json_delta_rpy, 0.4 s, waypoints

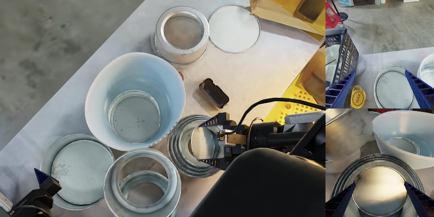R 183 -170 99, 65 56 -51, 65 -76 0, 100. L 443 219 308, 81 -13 -57, -13 -99 3, 103. Camera 190 3 1087, 15 -18 -97, -76 -65 0

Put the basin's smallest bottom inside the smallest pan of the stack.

{"right": {"position": {"x": -1.5, "y": 0.2, "z": -7.7}, "rotation": {"roll": -0.1, "pitch": 0.2, "yaw": 0.1}, "grip": 0.92}}
